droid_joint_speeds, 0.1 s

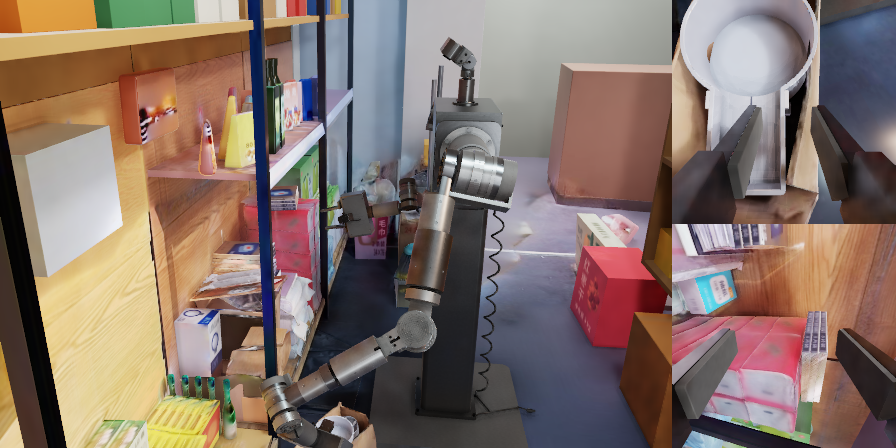R joints 103 -75 -134 -120 -41 72 -35, 432 -239 457, 96 -14 -25, 25 -4 97, 57. L joints -100 -56 99 -49 -74 89 135, 303 565 156, -19 -64 -74, -95 32 -3, 27. Camera 132 1705 1155, 13 -93 -34, -99 -14 0

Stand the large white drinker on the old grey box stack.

[0.00, 0.00, 0.00, 0.00, 0.00, 0.00, 0.00, 0.29, -0.12, -0.11, 0.06, 0.35, 0.05, -0.12, 0.21, 0.67]
